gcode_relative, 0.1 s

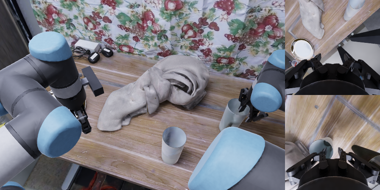R 622 -290 174, 4 3 -100, -84 -55 -5, 42. L 331 245 312, 4 -1 -100, -68 -73 -2, 85. Camera 24 -45 873, 62 19 -76, 29 -96 0

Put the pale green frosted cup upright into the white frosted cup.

T1 G91 G1 X0.1 Y-0.2 Z-1.6 A0.0 B0.0 C0.0 S41.5
